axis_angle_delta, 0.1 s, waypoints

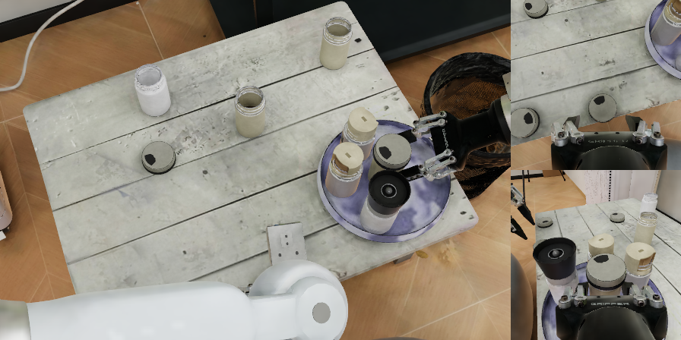R 466 -219 389, 28 76 -58, 94 -34 0, 51. L 349 28 379, 34 -9 -94, -27 -96 -1, 73. Camera 123 156 1265, 42 -18 -89, -39 -92 0

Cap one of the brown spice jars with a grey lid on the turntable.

right position: 0.0 -0.2 -0.3; rotation: -0.52 0.61 -0.60 0.4; gripper: 1.0
left position: 0.0 -0.1 0.0; rotation: 0.05 -0.98 0.18 0.5; gripper: 7.4
